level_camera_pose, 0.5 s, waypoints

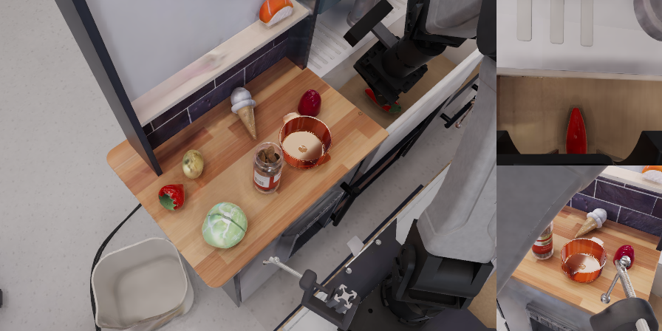R 286 636 479, -11 93 35, 71 -17 68, 46. Camera 679, 1 89 45, 100 -1 0
R572659370489593535571483568046

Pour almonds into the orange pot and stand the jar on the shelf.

R563624357484592535576489564074
